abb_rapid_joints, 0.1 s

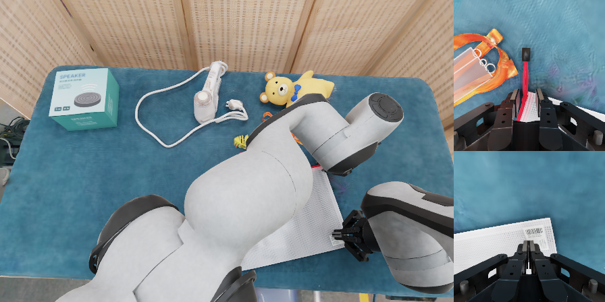R joints 7 7 -22 -158 53 150 -22, 337 -316 26, 3 35 -93, -100 -3 -5, 1. L joints -33 61 -17 -65 18 123 -41, 543 -288 23, -1 -1 -100, -83 -56 1, 23. Camera 280 -4 754, 36 2 -93, 6 -100 0
T_ROB_R: MoveAbsJ [7.1,7.4,-22.3,-157.8,52.7,150.1,-21.7], vmax, fine, tool0;
T_ROB_R: g_MoveTo 1.2;
T_ROB_L: MoveAbsJ [-33.4,60.6,-17.3,-64.9,17.5,123.0,-41.1], vmax, fine, tool0;
T_ROB_L: g_MoveTo 22.8;

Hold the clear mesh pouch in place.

T_ROB_R: MoveAbsJ [7.2,10.7,-21.5,-156.7,54.9,150.5,-23.6], vmax, fine, tool0;
T_ROB_R: g_MoveTo 0.0;
T_ROB_L: MoveAbsJ [-33.8,61.3,-17.0,-62.8,17.7,121.5,-40.7], vmax, fine, tool0;
T_ROB_L: g_MoveTo 22.9;
